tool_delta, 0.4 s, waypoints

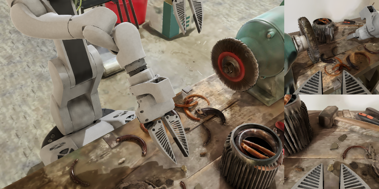R 95 732 546, 43 67 -60, -81 0 -59, 32. L 155 590 926, 13 56 -82, -99 0 -16, 39. Base. Camera 770, 0 69 73, 100 0 0

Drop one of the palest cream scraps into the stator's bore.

R499498528500501500501 L500500500500500500501 B500500500
